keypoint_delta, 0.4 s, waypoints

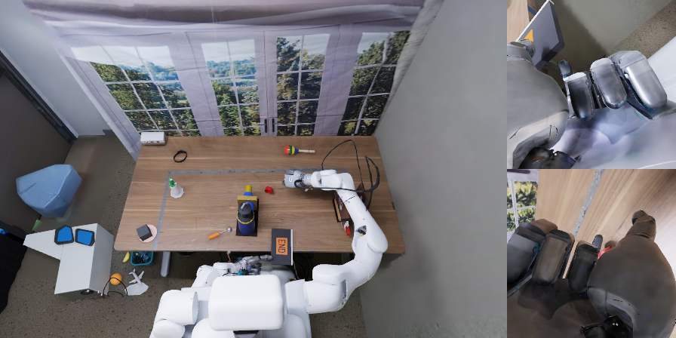R 182 1314 731, 21 83 52, 93 -1 -37, 54, tips -52 -136 228, -47 -202 228, -17 -149 123, 4 -150 118, 19 -160 112. L 53 1437 368, 100 0 -2, 0 100 1, 37, tips -71 136 224, -70 183 225, -35 144 125, -13 145 122, 3 153 113. Camera 1442, -2 85 53, 100 2 0

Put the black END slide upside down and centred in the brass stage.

R500500500496500502505500498t500499500i500500500l500500500 L524500500500464497501537498t508514495i507485496m500500500
